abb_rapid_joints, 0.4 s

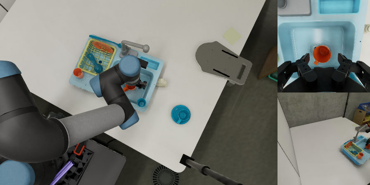R joints -213 -60 117 -146 -90 -37, 514 -177 106, 0 0 -100, 7 -100 0, 76. Camera 308 -313 1191, 16 8 -98, 45 -90 0
MoveAbsJ [-213.3,-60.5,116.7,-146.1,-89.9,-37.2], vmax, fine, tool0;
g_MoveTo 75.7;

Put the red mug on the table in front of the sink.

MoveAbsJ [-213.0,-57.1,117.6,-150.4,-89.9,-36.8], vmax, fine, tool0;
g_MoveTo 35.6;
